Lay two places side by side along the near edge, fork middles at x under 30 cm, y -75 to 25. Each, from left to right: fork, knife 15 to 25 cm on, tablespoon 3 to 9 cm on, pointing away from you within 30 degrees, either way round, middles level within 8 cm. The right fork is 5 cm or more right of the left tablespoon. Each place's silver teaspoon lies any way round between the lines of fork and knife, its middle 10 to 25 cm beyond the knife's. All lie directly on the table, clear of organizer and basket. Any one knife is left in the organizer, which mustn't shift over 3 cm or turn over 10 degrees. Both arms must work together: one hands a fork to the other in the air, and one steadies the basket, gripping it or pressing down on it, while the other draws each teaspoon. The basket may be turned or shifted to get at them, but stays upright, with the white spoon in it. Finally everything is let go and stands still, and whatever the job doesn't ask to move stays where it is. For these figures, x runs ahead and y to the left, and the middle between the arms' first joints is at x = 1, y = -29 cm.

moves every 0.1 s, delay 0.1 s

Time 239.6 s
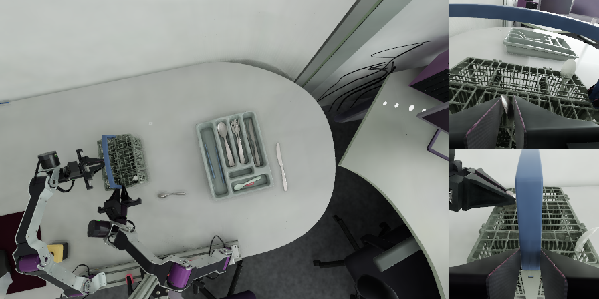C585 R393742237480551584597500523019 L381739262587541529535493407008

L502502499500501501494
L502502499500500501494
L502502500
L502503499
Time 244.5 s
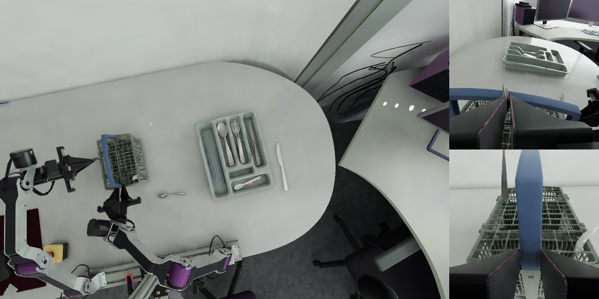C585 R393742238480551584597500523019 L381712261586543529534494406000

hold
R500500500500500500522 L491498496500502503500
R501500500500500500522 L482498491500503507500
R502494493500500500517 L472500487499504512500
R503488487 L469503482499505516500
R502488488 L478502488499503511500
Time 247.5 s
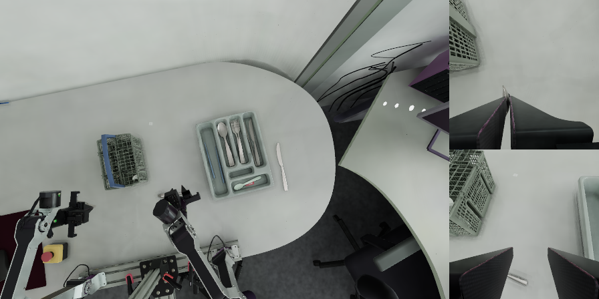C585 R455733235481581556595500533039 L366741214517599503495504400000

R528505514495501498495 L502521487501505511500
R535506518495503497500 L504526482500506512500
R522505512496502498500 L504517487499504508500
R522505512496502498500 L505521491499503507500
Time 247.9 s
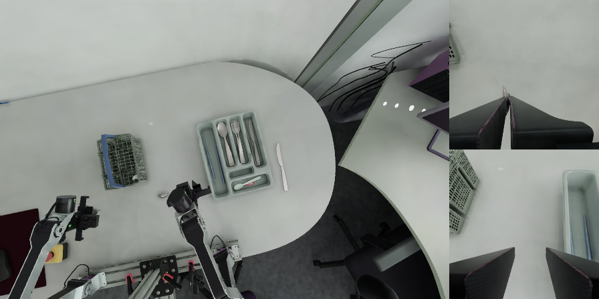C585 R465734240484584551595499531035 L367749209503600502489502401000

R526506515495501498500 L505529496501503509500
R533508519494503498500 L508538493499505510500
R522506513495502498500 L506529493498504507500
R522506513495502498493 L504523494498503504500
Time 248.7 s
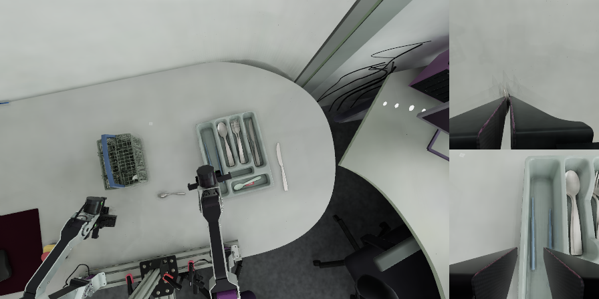C585 R486739251491591541596497527030 L369767206488599503482501402000

R527507515494501498500 L501511500
R534508520494502497500 L501512500
R522507514496502499500 L500509499
R520506513496502499493 L501506497
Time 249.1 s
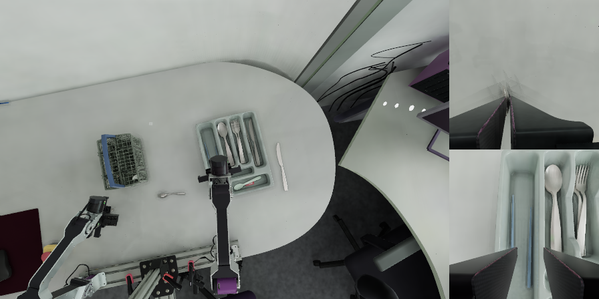C585 R496741257495593535597496525030 L369770207487599503482501402000

R526507515494501498493 L501505497
R533508520494502498500 L501505497
R523507514496502499500 L500505497
R522506513496501499500 L501505497
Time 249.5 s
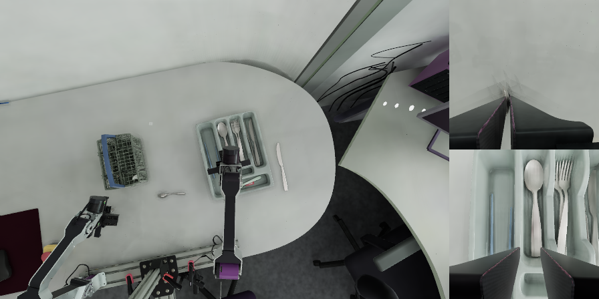C585 R505743262498596529597495523023 L369770207487599503482501402000

R527507515494501498500 L501505497
R534508520494502497500 L500505497
R523507514496502498500 L500505497
R523507514496502498493 L501505497
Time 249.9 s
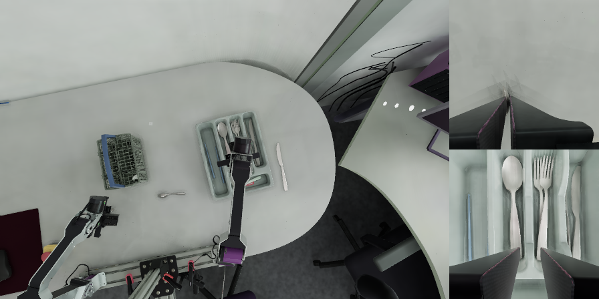C585 R515745268500597523597495522023 L369770207487599503482501402000

R527507516495501498493 L501505497
R531508519495502498500 L500505497
R524508513496502498500 L501505497
R518508511497501499500 L501505497
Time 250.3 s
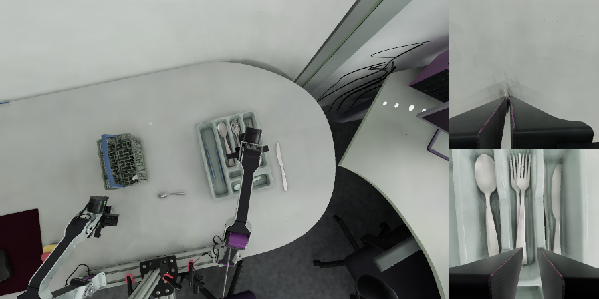C585 R524747273503598517598493520017 L369770207487599503482501402000

R515508509497500499500 L500505497
R515507509497500499500 L500505497
R513507506 L501505497
R511506506498500499500 L501505497
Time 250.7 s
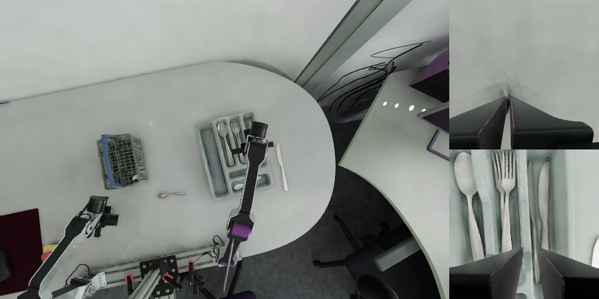C585 R530750277505599513598493519017 L369770207487599503482501402000

R509505504 L500505497
R507505504 L500505497
R507505503499500499500 L501505497
R508505503498501499500 L501505497
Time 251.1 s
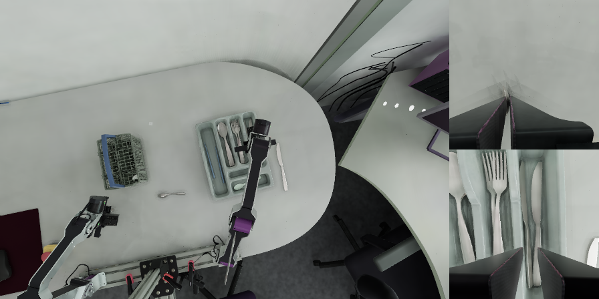C585 R532751279506599512598492519017 L369770207487599503482501402000

R507504502 L501505497
R505503501 L500505497
R503501500 L500505497
L501505497
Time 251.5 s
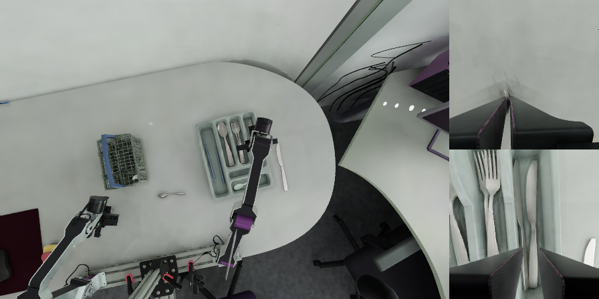C585 R534752279506599511598492518017 L369770207487599503482501402000

L500505497
L500505497
L501505497
L501505497
L501505497
L500505497
L500505497
L501505497499501501534
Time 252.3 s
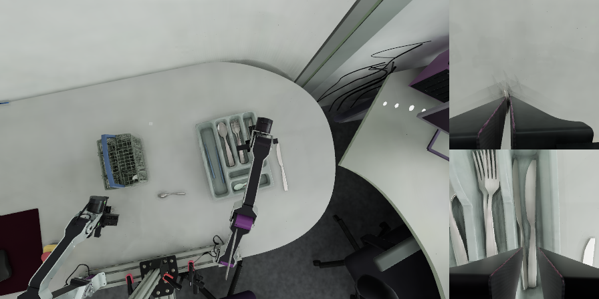C585 R535752279506599511598492518017 L369770207487599503482501402000

L501505497499501501534
L501503498499500500524
L501501500500500500505
hold
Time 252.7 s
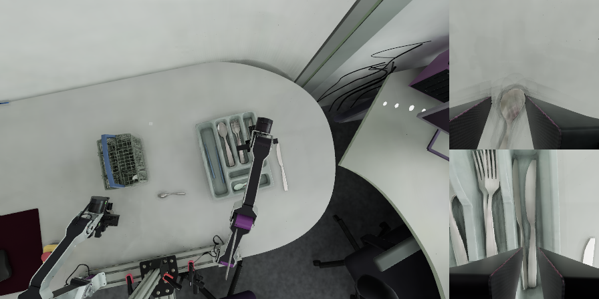C585 R535752279506599511598492519017 L369771206486599502482500402033

hold
hold
L499492500
L499483499
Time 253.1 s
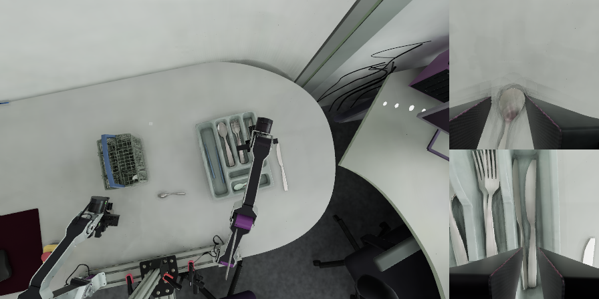C585 R535752279506599511598492519017 L369771206486599502482499402034

L497467499
L497455501
L496449502503500499500
L495448501503500499500
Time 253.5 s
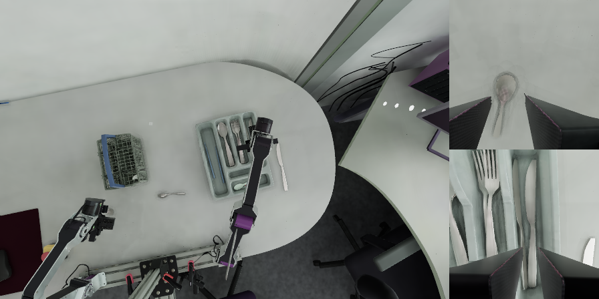C585 R535752279506599511598492519017 L369760204486599500482497402034

L497466502503500500500
L499485503503500500500
L500497501
hold
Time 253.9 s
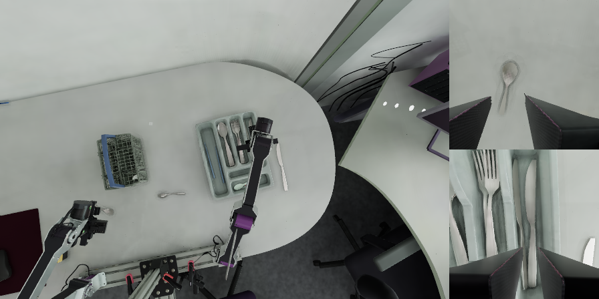C585 R535752279506599511598492519017 L368749205487599503482500402034

hold
R500508502
R501515503
R501523504499499500500
R501526503
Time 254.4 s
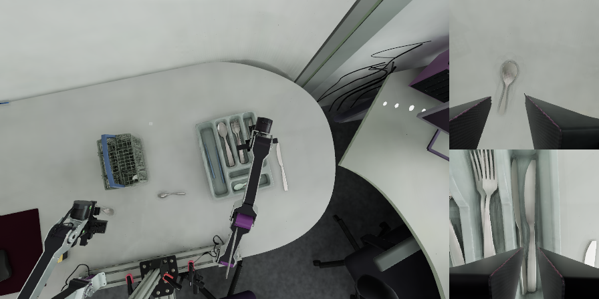C585 R535755280506599511598492519017 L368749205487599502482500402034

R501524503
R501517502
R501513502
R501511502
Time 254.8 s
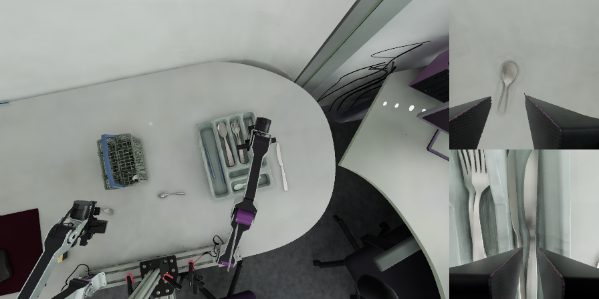C585 R535763281506599510598492519017 L368749204486599502482500402034

R501511501
R501510500500499500500
R501509500
R501509500
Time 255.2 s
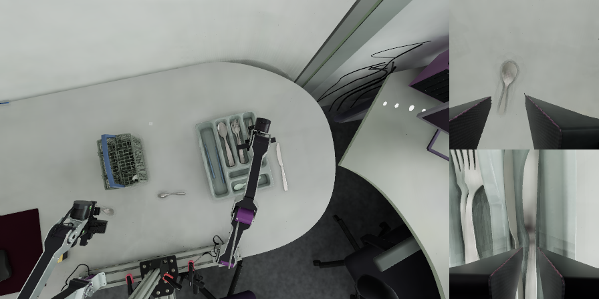C585 R536766282506599510598492520017 L368749204486599502482500402034

R501509501
R500506500
R500503500
hold
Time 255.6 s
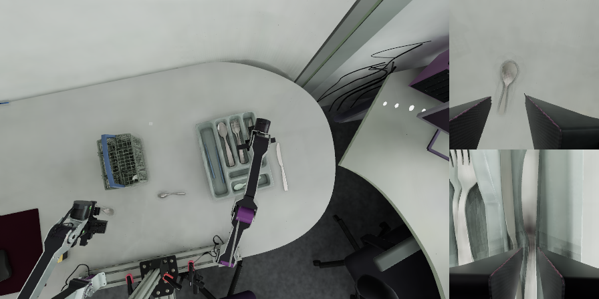C585 R536769282506599510598492520017 L368749204486599502482500402034

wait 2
R500503501
R501505502
R501507500
R500507500
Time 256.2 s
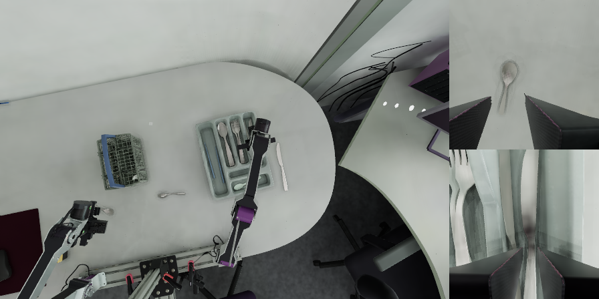C585 R536770282506599510598492520017 L368749204486599502482500402034

R500507500
R499507500
R499508499
R500500500
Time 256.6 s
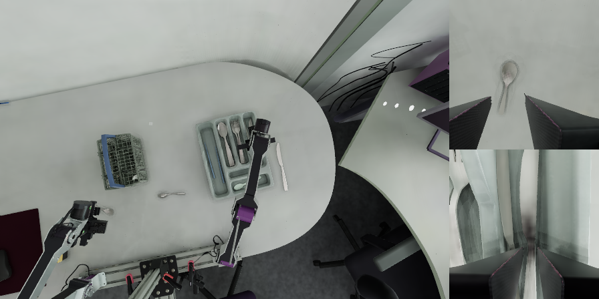C585 R536771283506599511598492520017 L368749204486599502482500402034

R500500500
hold
hold
hold
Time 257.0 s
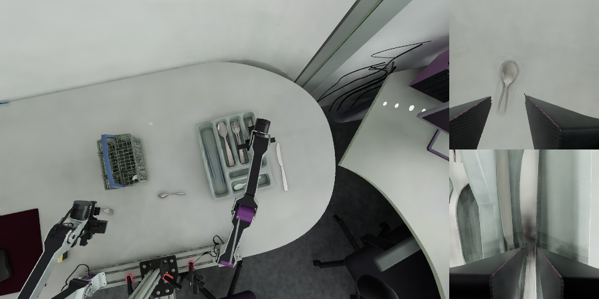C585 R536771283506599510598492520017 L368749204486599502482500402034

R500502500500500500484
R500502499500500500484
R500501499500500500491
R500500500500500500491
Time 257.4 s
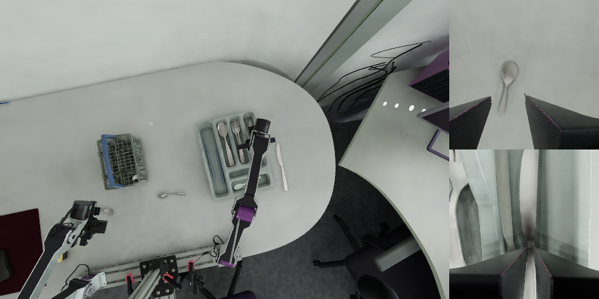C585 R536772283506599510598492520010 L368749204486599502482500402034

R500500500500500500491
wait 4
R500491500 L499499500500496500500
R500481500501500500491 L499498499500492500500
R500468501 L498497499499488500500
R500458502503500499491 L498497500499486500500
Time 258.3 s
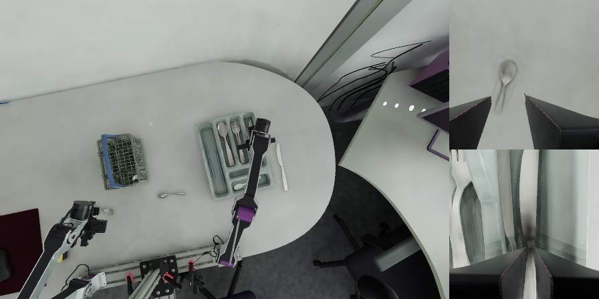C585 R536769282506599509598492520010 L368749204486599501489500401034

R501460504504500499491 L498498501499488500500
R498460501504500499491 L498499500498488500500
R494460496503500499491 L497498499498486500500
R493463495503500499491 L498499500498488500500
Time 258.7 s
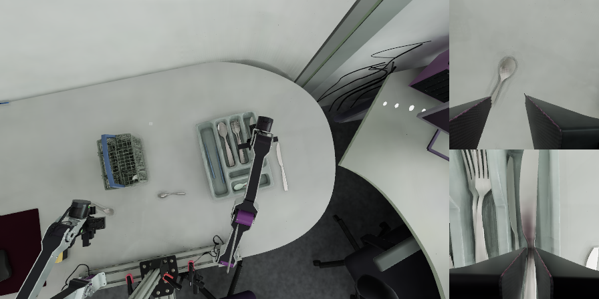C585 R536756281507599511598491520010 L367747204486599498508499400034

R487475487503500500491 L499499500498488500500
R479486478 L499499500498487500500
R472492470 L499499500498488500500
R470494470 L499499500498488499500
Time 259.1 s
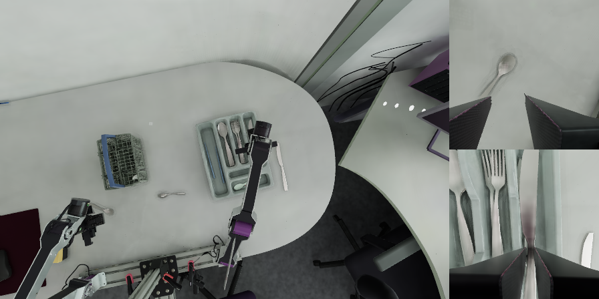C585 R532749275507599513598491519010 L366746203485599494526498403034

R471496469 L499499500498487499500
R472497469 L498498500499487500500
R482497479 L499500500499492500500
R482497480500500500491 L499500500498492499500
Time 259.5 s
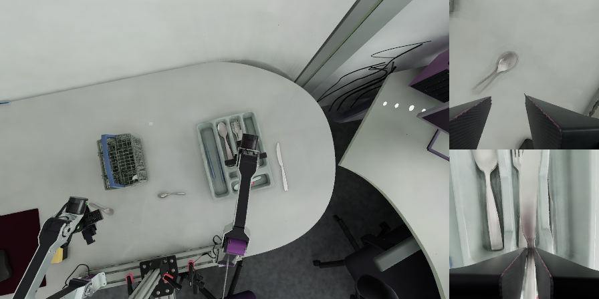C585 R522749264506599512598491520010 L365745203487599490541497409034

R478498477 L499499499498489499500
R473498471 L499499500498487500500
R481497481 L500500500499492500500
R483497480 L499500501499492500500
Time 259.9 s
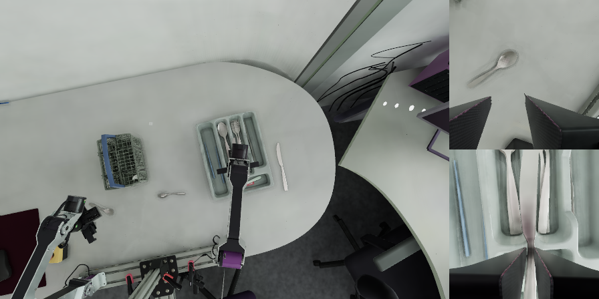C585 R514749255506599511598491519010 L365744203488598487554496416034

R479498476501501501491 L499499500498489500500
R473498471 L499499500498487499500
R481498481 L499500500499492499500
R481498481 L498500500499492500500
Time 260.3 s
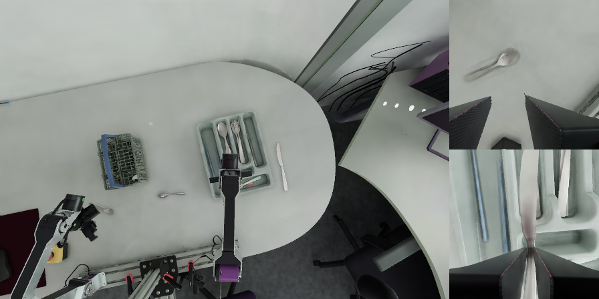C585 R507750247506599511598492518010 L364743203490598485565495424034

R478499476 L499499499498489500500
R473499471 L499498500498487499500
R483498480 L499500501499492499500
R483498481500499500491 L499500501499492500500
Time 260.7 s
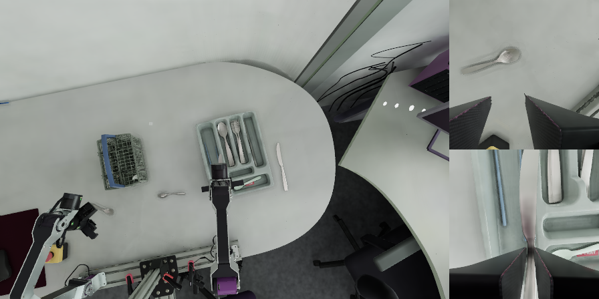C585 R499750238506599511598492519010 L364742202492598482575494434034

R479499476 L499499499499489500500
R473499471 L499499499498487499500
R483499480 L499500500499492499500
R483499480 L499500501499492500500
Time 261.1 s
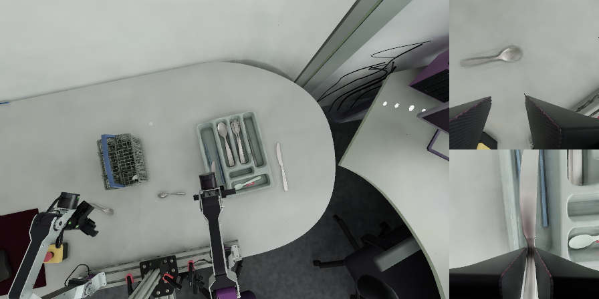C585 R491751230506599511598492518010 L363741202495598481583494445034

R479500475500500501491 L499499500498489500500
R473500470 L499498500498487499500
R483499480 L499500501499492499500
R483499480 L499500500499492500500
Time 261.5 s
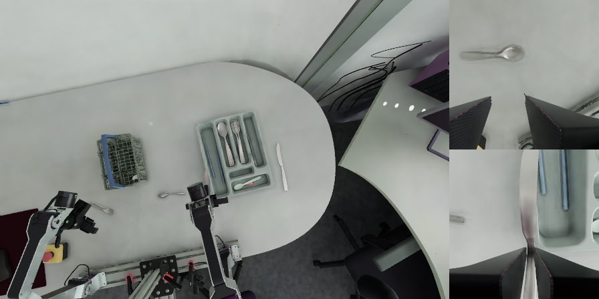C585 R484751221505599510598493518010 L363740202497598479590493457034

R479499475 L499499500498489500500
R474500470500499501491 L499498500498487499500
R484499481 L499500501499492499500
R484500480 L499500500499492500500
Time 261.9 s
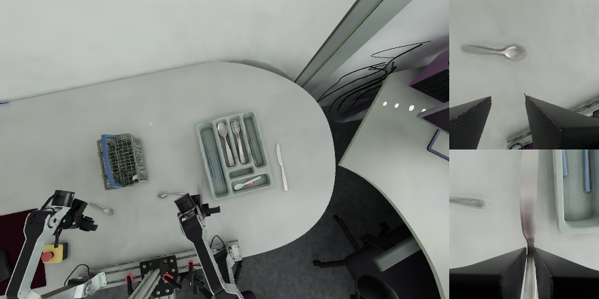C585 R476751212505599510598494518010 L362739202500597478595493470034

R479501475 L499499500499488500500
R475502469 L499498500499487499500
R485501481 L499499500499492499500
R487510484 L499499500498491500500
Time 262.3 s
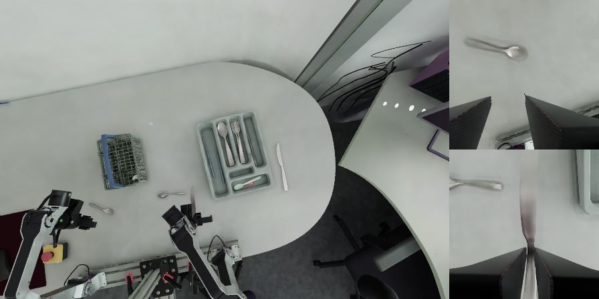C585 R468752203504599510598494517010 L362739202503597477599493484034

R485519482500500501491 L499499500498487500500
R485521480 L499499500499488499500
R493528488 L498498500499487499500
R497533495 L498498500498486500500
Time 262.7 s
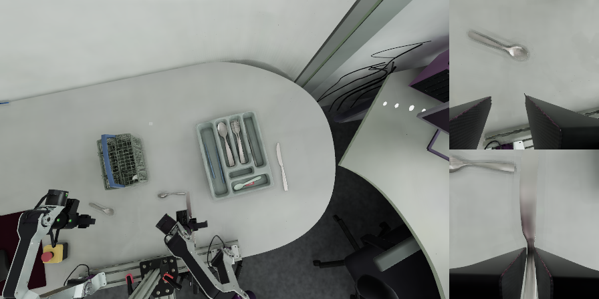C585 R463759198504599510598495517010 L361738202506597476600493500034

R501532496 L498498500499487500500
R502527496 L499498500499486499500
R501522497 L499497500498484499500
R500516497 L498498500499488500500
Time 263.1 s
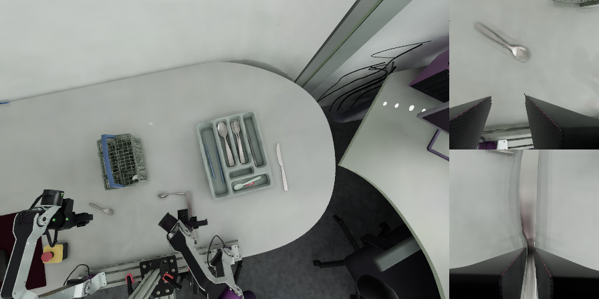C585 R463770197504599510598494518010 L361737201511597476598494520034

R500508497 L498497500499487500500
R499502498 L498497500499483500500
L498496500499481499500
L498495500499480499500
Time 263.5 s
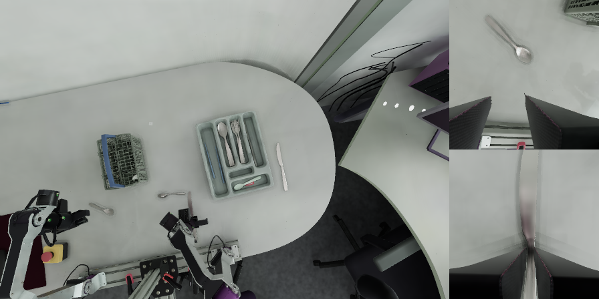C585 R463773197504599509598494518010 L360736201515596477591495541034

L497494499499480500500
L497494500499481500500
L497494500499481500500
L497495500499481500500
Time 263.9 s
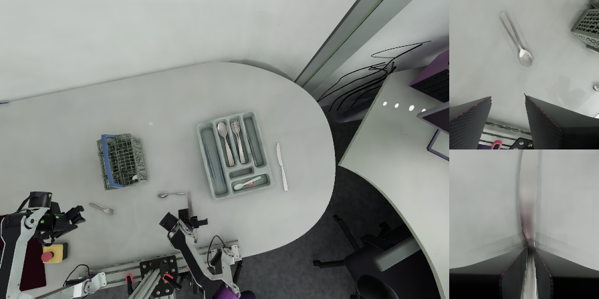C585 R463773197504599510598494518010 L359734201520596480576497565034

L498495499499481500500
L498495499499480499500
L497495500500480499500
L497496500499481500500
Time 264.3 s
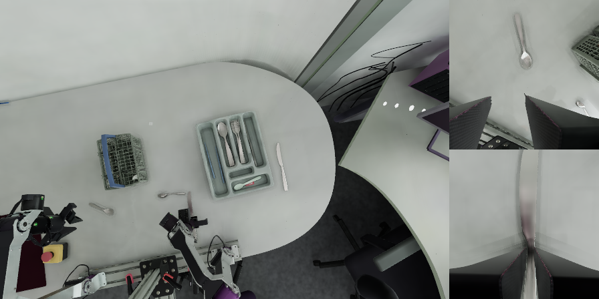C585 R463773197504599510598494518010 L358732200525596484555499584034

L498497500500489500500
L500499500501497499500
hold
hold
